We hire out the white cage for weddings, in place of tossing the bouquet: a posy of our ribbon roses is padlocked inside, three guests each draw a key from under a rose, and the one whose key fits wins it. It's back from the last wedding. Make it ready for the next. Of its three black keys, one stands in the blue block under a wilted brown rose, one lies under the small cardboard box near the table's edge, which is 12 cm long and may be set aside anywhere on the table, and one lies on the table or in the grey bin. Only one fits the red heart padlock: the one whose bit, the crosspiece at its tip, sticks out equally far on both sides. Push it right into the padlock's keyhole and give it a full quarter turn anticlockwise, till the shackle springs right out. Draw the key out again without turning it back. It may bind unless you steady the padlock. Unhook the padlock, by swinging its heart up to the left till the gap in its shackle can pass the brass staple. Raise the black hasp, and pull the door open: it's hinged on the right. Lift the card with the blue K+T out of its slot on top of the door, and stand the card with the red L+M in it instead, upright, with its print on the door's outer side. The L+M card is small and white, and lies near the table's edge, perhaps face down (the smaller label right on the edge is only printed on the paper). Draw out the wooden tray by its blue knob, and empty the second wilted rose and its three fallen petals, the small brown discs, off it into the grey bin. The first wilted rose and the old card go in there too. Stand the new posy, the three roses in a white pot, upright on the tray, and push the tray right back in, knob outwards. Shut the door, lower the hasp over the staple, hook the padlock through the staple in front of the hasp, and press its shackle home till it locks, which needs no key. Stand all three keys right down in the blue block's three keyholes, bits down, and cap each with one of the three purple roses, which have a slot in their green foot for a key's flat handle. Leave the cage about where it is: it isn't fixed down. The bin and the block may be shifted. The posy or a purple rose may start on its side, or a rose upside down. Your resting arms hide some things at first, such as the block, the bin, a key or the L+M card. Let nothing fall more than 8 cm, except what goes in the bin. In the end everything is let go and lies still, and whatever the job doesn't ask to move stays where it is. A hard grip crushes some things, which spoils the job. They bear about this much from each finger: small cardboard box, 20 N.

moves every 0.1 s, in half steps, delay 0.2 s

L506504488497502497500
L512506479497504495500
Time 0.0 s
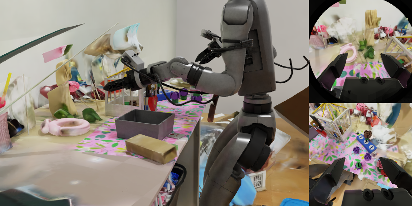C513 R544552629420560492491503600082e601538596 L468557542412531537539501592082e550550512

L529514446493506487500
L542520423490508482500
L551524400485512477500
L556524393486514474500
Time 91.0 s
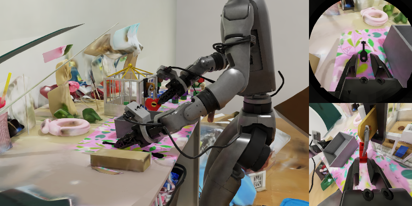C513 R503576560429547448469545584016e573541606 L476589501419546536540498592029e551545497

R500508510503504497490 L506504507
R500508510 L508504506
R500508510 L506502507
R500508510 L506502507
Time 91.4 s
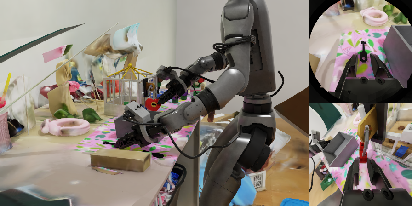C513 R503576560429548448469545584016e573541606 L476589501419546536540498592029e551545497

R500508510 L506502507
R500508510 L506502507
R500508510 L506502507
R500506510 L506502507
R500504508 L506502507
R499502506 L503502503
R499502506
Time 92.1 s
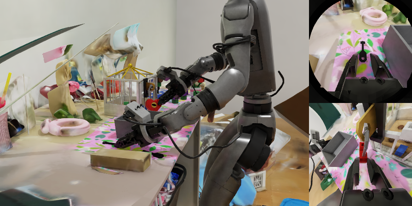C513 R504577561429548448469545584016e573541606 L476589501419546537541498591029e551545497

R499502506
R499502506
R499502504
R499502504
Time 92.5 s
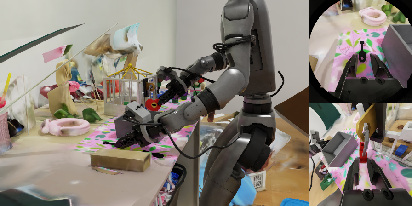C513 R504577561429548448469545584016e573541606 L476589502420546537541498591029e551545497

R499502504
hold
R501502504
R499502504
R499502504
R500500500494500501490 L507488496
R499498496488500501490 L515478493
R498492490474500504490 L528448486501504504500
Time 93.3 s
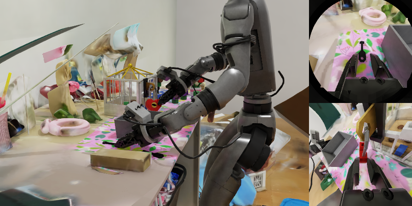C513 R504577561429548448469545584016e573541606 L476589502420546538541498591029e552545497

R496488484462500504490 L530420479502508508500
R496484482454500506490 L541390481503520514500
R496480482454500506490 L546372487505532515500
R496478484454500506490 L556366495505538513500
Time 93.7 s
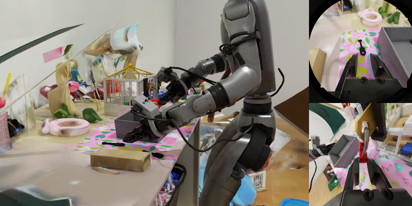C513 R504576559429539441468557576016e574542605 L483583499422548541545497589029e559543492

R496478484453500509490 L560366503504542509500
R498478484451500509490 L572374519500542502500
R501478485452500507490 L579382525497542497500
R502478489452500507490 L587400548494542483505
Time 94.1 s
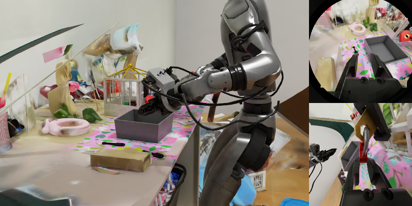C513 R503573556428519434466574558016e575543602 L495563498433545559564496577029e569533483

R504476489452498507490 L588414562492542473505
R504476491454500504490 L574444584495540458505
R503476493455500500490 L562466595497536449500
R503474495457502489490 L535484599506534443500
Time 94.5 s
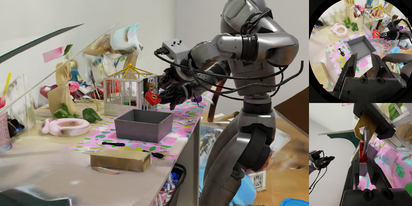C513 R504570555427501432465585539016e574544598 L509549504453553571579489560033e575521477

R507476494458502479490 L515494595513530440500
R505474497467506479490 L486494585521528440500
R502474500473510481490 L472496576527528437500
R498480500481510488490 L456492561532526444500
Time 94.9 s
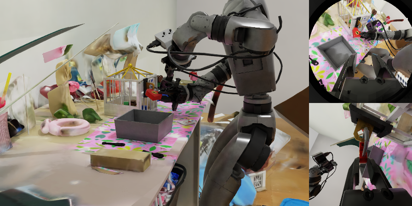C513 R504567555424489436473595516016e575545595 L515544525496560580584459535035e557513473

R498484498486508493490 L449494548533524447500
R499488494491504498490 L458508530526522453505
R500488492494500501490 L458514516514522462505
R500490492 L464508502508512480500
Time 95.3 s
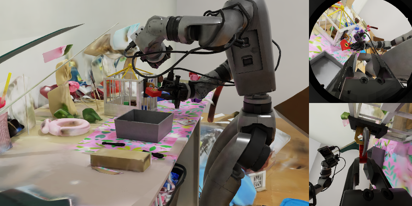C513 R504565556419490443482598510016e578545595 L507538539527537589574433506036e533512479

R502492491 L469502501506506488500
R502492491 L481500496
R502492491 L486496501
R502492491 L490494500503500505500
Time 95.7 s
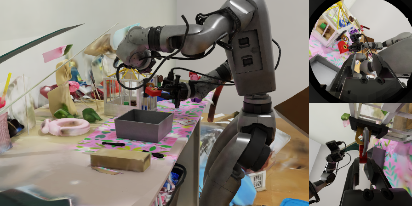C513 R504565556418490443482598509016e578545595 L502540540540527587562422496039e524517488

R502492491 L490490502504500507500
R502492491 L490490502504498507500
R500494492 L491488504504498507500
R501496494 L491488504504498507500
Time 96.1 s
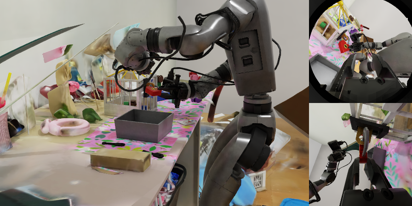C513 R504565556418489443481598508016e578545595 L502540540541527587561421495039e523517488

R500498498 L490488502504498507500
L490488502504498507500
L490488502504498507500
L490488502504498507500
L490488502506498507500
L490488502505498505500
L492490502
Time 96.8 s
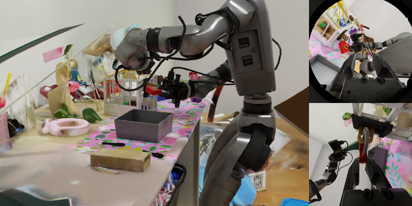C513 R504564555419488443481598507016e578545594 L502540540541527587562422495039e523517488

L494492501
L494492501
L494492501
L494492501
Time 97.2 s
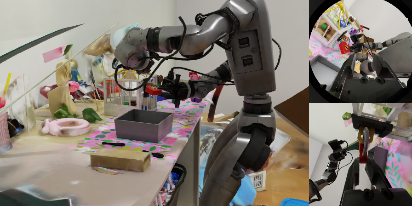C513 R504564555419488443481598507016e578545594 L502540540541527587562422495039e523517488

L494492501
L494492501
L494492501
L494494501
L494494501
L494494501
R501500504500504500490 L494492501
R500500510498508500490 L494492501
R500498516498510500490 L495494503
R499496521498512500490 L495494503
R499496523498512500490 L497494503
R499498521498512500490 L497494503
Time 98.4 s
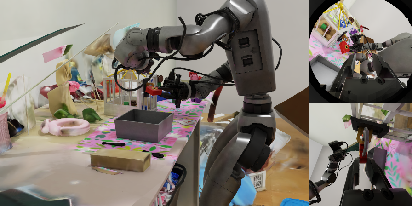C513 R504564557417488446481598507016e579545594 L502540540540527588562422495039e523517488

R499498515498506500490 L497494503
R498498509 L496494501
R499498504 L496494501
L496494501
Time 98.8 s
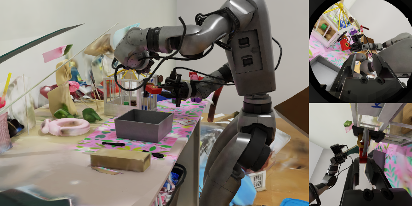C513 R504564559414487450482598507016e581545594 L501540540540527588562422495039e523517488

L496494501
L496494501
L497494503
L496494501
L496494501
L496496501
L496496501
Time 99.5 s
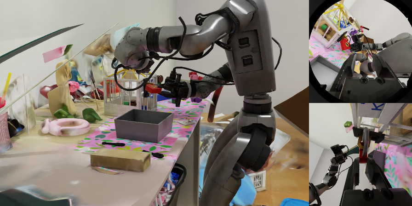C513 R504564560414487450481598507016e581545594 L501540540540526588563422495039e523517488

L497496503
L497496503
L497496503
L498496502
L498496502
L498496502
L496496501
L496496501
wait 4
